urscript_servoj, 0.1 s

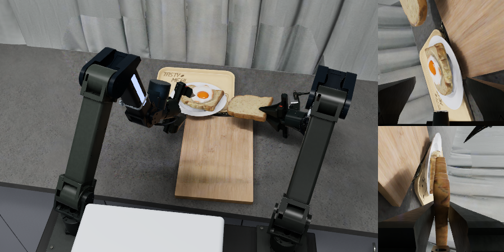R joints -16 139 68 17 -74 40, 457 -212 108, 45 86 -23, 13 19 97, 16. L joints -22 129 57 41 12 -81, 470 27 94, 68 -49 -54, -45 31 -84, 83. Camera -422 -67 1015, 66 7 -75, 10 -100 0
servoj([-0.2836, 2.4187, 1.1915, 0.3016, -1.2864, 0.7008]) # right
rq_move(207) # right
servoj([-0.3761, 2.2586, 0.9971, 0.7146, 0.2177, -1.4105]) # left
rq_move(3) # left

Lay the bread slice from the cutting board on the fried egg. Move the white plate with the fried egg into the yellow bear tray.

servoj([-0.3021, 2.4130, 1.2076, 0.2210, -1.3102, 0.6360]) # right
rq_move(212) # right
servoj([-0.4536, 2.2597, 1.0510, 0.6074, 0.0954, -1.4791]) # left
rq_move(0) # left
